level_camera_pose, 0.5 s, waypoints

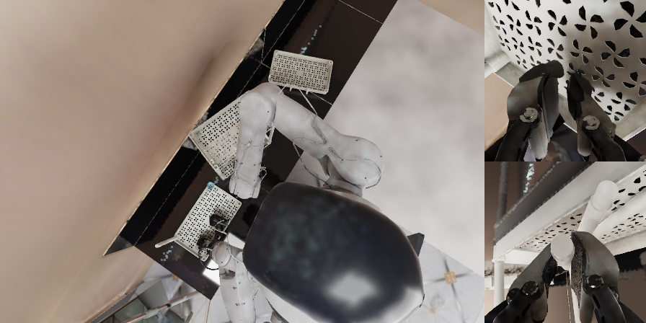R 9 1142 210, 0 87 50, -98 -9 16, 10. L -171 1140 -131, -56 82 13, 75 57 -34, 3. Camera 1196, 0 98 18, 100 0 0
R502785303500587550402491516010 L457785217444582513575557466003

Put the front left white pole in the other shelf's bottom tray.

R502784301499587550402491515042
